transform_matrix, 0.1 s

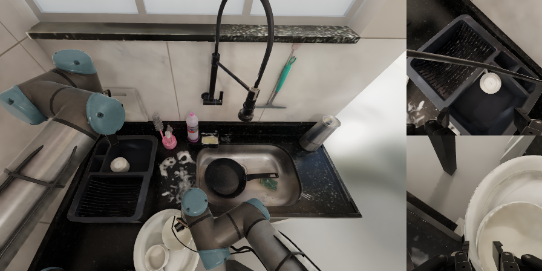R 257 9 96, -9 10 -99, -57 81 13, 35. L 518 325 364, -7 20 -98, 71 70 9, 87. Camera 190 -42 866, 57 -1 -82, 0 -100 1
right matrix: -0.818 -0.568 -0.087 0.257 -0.574 0.812 0.104 0.009 0.012 0.135 -0.991 0.096; gripper: 0.035
left matrix: -0.701 0.710 -0.074 0.518 0.688 0.699 0.196 0.325 0.191 0.086 -0.978 0.364; gripper: 0.087

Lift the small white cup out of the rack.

right matrix: -0.818 -0.568 -0.088 0.257 -0.574 0.812 0.103 0.009 0.013 0.135 -0.991 0.101
left matrix: -0.700 0.710 -0.074 0.518 0.688 0.699 0.195 0.325 0.190 0.086 -0.978 0.364; gripper: 0.088
